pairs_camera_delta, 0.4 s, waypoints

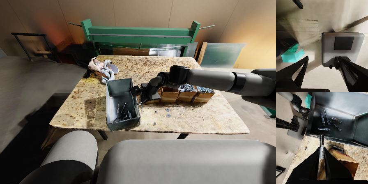R 29 52 529, -37 67 65, -40 -74 54, 12. L -178 559 718, 0 59 81, 100 0 1, 89. Base. Camera 564, 0 -70 -71

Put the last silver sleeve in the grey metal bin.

R: position x=-101 y=+15 z=-4 rotation rx=+0.5 ry=-13.6 rz=-13.9 grip=-12 | L: position x=+0 y=+0 z=+0 rotation rx=+0.1 ry=+0.0 rz=+0.0 | base forward=+0 left=+0 turn_left=+0.0
